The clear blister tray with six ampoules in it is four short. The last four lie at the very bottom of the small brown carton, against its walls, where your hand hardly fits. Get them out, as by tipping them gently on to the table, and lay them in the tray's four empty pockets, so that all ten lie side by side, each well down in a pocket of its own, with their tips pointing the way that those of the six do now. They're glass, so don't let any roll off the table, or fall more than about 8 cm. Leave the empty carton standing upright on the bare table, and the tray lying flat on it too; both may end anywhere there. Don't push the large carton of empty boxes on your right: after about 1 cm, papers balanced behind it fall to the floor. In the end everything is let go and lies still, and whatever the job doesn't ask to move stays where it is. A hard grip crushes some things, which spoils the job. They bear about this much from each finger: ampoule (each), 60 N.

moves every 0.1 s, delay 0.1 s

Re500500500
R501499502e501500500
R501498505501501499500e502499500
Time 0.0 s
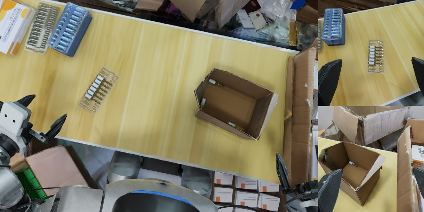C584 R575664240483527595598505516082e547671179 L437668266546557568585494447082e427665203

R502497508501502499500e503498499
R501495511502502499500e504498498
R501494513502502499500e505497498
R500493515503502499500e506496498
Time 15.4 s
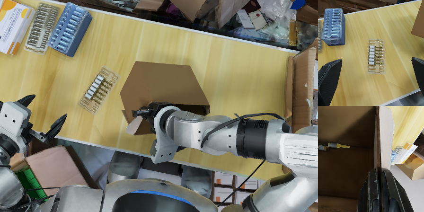C584 R489666261447581525415450481003e553606242 L437668266546557568585494447082e427665203

R497508489508479502498
R498508489508479502498
R498508489508479503498
R498509490508480504498
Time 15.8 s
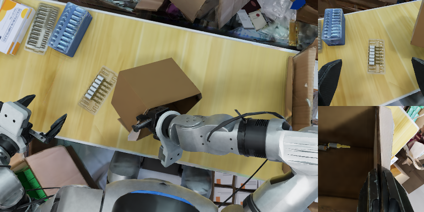C584 R487668257438577518426451454003e554608242 L437668266546557568585494447082e427665203

R498508490507480504498
R498508491507479505498
R498508490506479505498
R498508489506479505498
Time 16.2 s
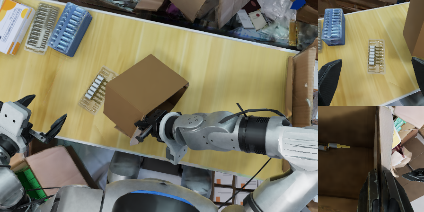C584 R486670254430571508444452433003e555610243 L437668266546557568585494447082e427665203

R498508489505479506498
R498507489504478507498
R498507489503478507498
R500505492502486504498
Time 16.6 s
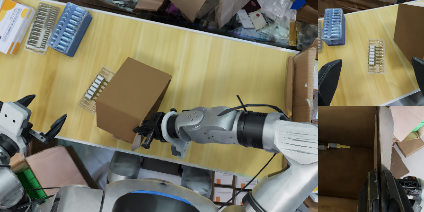C584 R484672251424565493468453418003e555613245 L437668266546557568585494447082e427665203

R500505493501488504498
R500504493501488504498
R499504493501487505498
R499502496500492504498
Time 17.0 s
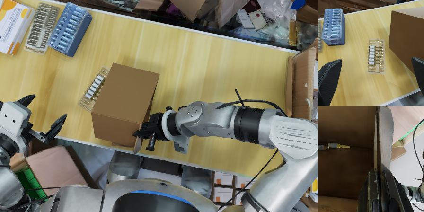C584 R484673248424562483483455413003e554616246 L437668266546557568585494447082e427665203

R499502495500492504498
R499502495499491504498
R499503493499489505498
R499503495499490504498
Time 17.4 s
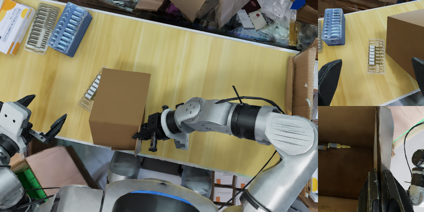C584 R483674247423559474495454411003e553617247 L437668266546557568585494447082e427665203

R500501496500494503498
R500500498
hold
hold
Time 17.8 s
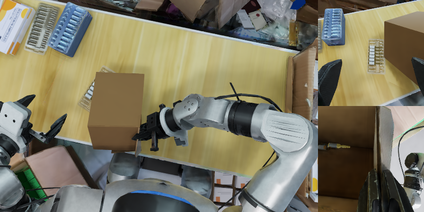C584 R483675246424558470501455410003e552618248 L437668266546557568585494447082e427665203

hold
hold
hold
hold
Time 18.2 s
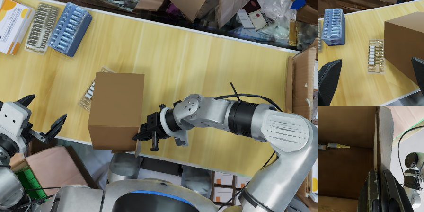C584 R483675246424557470501455411003e552618248 L437668266546557568585494447082e427665203

hold
hold
hold
hold
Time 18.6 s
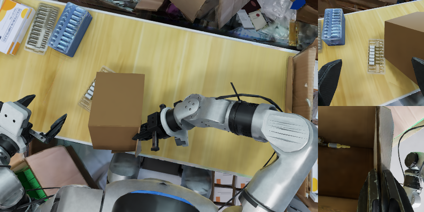C584 R483675247423557470501455411003e553619247 L437668266546557568585494447082e427665203

R504501499499500503498
R508503499500500506498
R511504499501500508498
R510504499502499508498
